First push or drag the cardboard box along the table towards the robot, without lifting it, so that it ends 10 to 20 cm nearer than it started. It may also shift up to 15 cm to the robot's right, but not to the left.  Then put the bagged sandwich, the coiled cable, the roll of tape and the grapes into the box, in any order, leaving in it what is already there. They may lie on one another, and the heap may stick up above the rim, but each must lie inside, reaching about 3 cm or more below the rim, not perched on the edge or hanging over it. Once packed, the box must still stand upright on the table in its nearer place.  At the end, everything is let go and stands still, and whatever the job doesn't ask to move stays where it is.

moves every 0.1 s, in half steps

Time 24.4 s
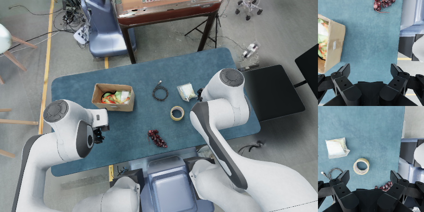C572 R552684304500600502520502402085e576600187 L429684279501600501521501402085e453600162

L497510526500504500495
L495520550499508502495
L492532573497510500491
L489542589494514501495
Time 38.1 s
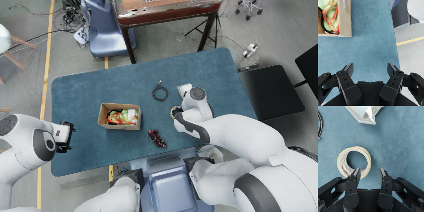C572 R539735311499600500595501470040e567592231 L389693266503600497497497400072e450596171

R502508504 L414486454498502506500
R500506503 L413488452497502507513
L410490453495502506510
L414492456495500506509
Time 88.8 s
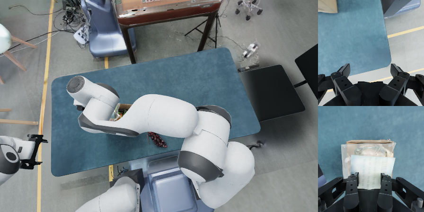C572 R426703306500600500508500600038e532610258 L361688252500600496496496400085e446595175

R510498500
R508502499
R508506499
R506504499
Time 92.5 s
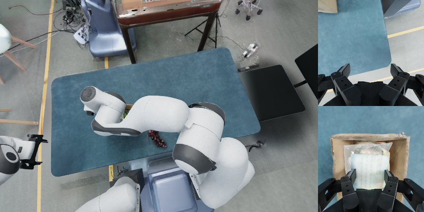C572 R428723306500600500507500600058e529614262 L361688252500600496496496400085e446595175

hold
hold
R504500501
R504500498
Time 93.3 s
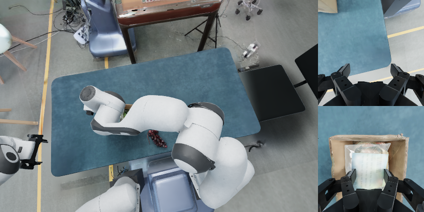C572 R427723306500600500507500600058e529614262 L361688252500600496496496400085e446595175

hold
hold
R501454498
R501408498
R512382492499508502500
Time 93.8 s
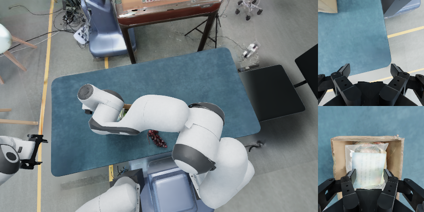C572 R427718307501600501507499600058e529613261 L361688252500600496496496400085e446595175

R525370482499518502500
R552402465497522503500
R575438452496522502500
R592476443496518502505
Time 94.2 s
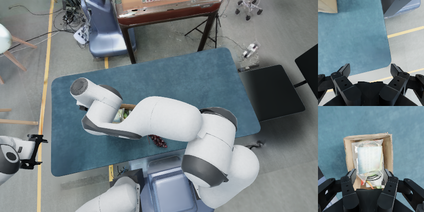C572 R431703305501600501516499599058e535606255 L361688252500600496496496400085e446595175

R605496441496518502505
R606504439497518503507
R603502442499520504500
R603502442501520506500
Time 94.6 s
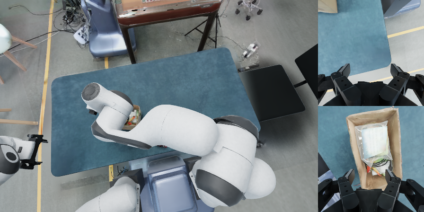C572 R444703298502600499523500597065e542600246 L361688252500600496496496400085e446595175

R602502444502520504500
R601508445503522505500
R601514445503522505500
R598522448503522505500
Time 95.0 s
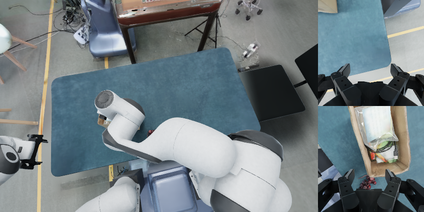C572 R456704291503600499531500595065e549595236 L361688252500600496496496400085e446595175

R599526451503522505500
R596534454503524505513
R594538457503524505513
R591546461503524505513
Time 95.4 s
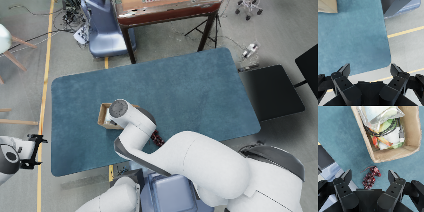C572 R467709284503600498540500592077e555593227 L361688252500600496496496400085e446595175

R589550464505524507500
R583556467505524507500
R580560467505524507500
R576564469503524505500
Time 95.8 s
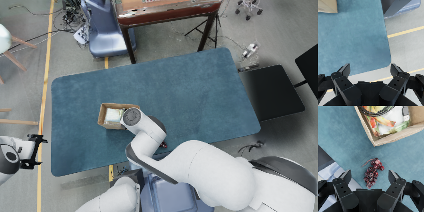C572 R478718279503600499548500588078e557592221 L361688252500600496496496400085e446595175

R574566470503524505500
R571566470503524505500
R565562470505522507500
R550544476505516507500
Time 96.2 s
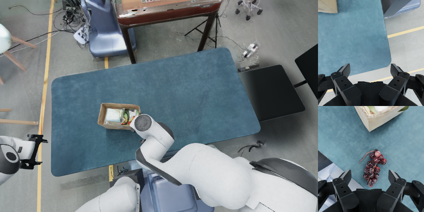C572 R486728275503600498555500583078e558592221 L361688252500600496496496400085e446595175

R543538478505516507500
R535532482503516505500
R533530485503516505500
R529528487503514505500
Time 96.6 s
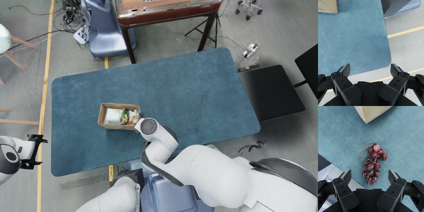C572 R491733273502600499559500580078e558592221 L361688252500600496496496400085e446595175

R523524488503512505500
R519524489503514505500
R516524490502516504500
R516524490502518504500
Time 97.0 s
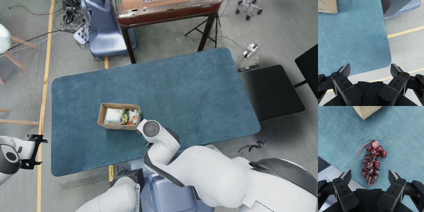C572 R493735272502600499563499578078e558592221 L361688252500600496496496400085e446595175

R515526491502518504500
R516528493502520504500
R514526496501516506500
R513520497501512506500
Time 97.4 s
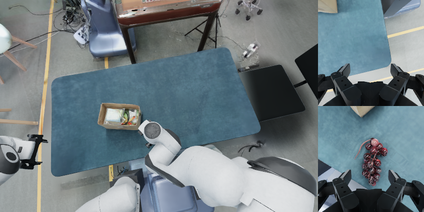C572 R493737271502600500567499574078e557592221 L361688252500600496496496400085e446595175

R510516500502508504500
R510512500502508504500
R510510500502506504500
R510510500500506503500
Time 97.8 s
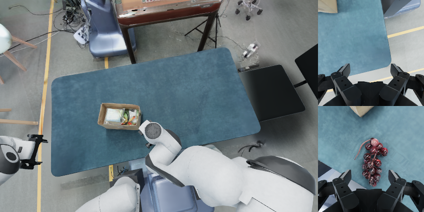C572 R494738271501600500568499573078e557593222 L361688252500600496496496400085e446595175

R510510500
R507508501
R503504503
hold
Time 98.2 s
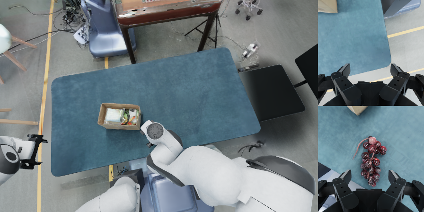C572 R495739271500600500570500571078e557593222 L361688252500600496496496400085e446595175

hold
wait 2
R499520502
R499542504500496500500
R500558503
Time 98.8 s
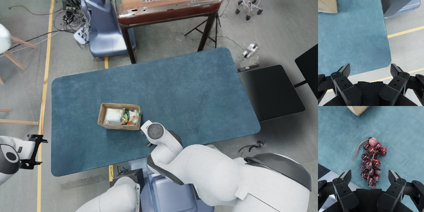C572 R495741272500600501569500572078e555593225 L361688252500600496496496400085e446595175

R504566501
R501558498
R501548498
R499532502
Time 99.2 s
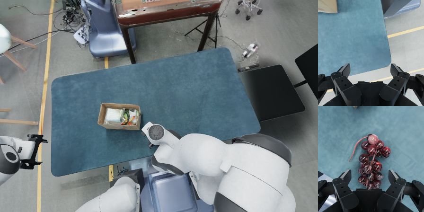C572 R495749271500600500569500573078e551595235 L361688252500600496496496400085e446595175

R496520505
R497510510
R498504512
R500500513
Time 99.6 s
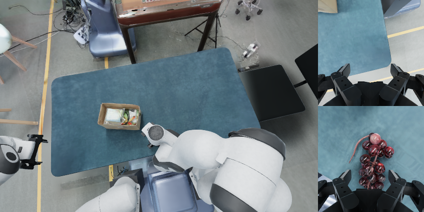C572 R495751270500600499569501573078e549596239 L361688252500600496496496400085e446595175

R501500511
R501500511503500500460
R501500511501500498460
R501500508501500498460
